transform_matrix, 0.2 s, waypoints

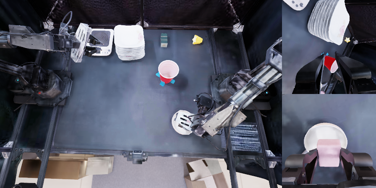R -179 -212 83, 24 7 -97, 34 93 15, 35. L 122 176 225, 49 -53 -69, 52 -46 72, 19. Camera -314 -22 805, 35 2 -94, 3 -100 -1
right matrix: -0.910 0.341 0.236 -0.179 0.366 0.928 0.073 -0.212 -0.195 0.153 -0.969 0.083; gripper: 0.035
left matrix: 0.704 0.517 0.487 0.122 0.708 -0.463 -0.533 0.176 -0.049 0.720 -0.692 0.225; gripper: 0.019

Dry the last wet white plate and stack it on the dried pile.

right matrix: -0.906 0.347 0.244 -0.177 0.369 0.928 0.050 -0.217 -0.209 0.135 -0.968 0.078; gripper: 0.000
left matrix: 0.705 0.517 0.484 0.120 0.706 -0.453 -0.544 0.173 -0.062 0.726 -0.685 0.230
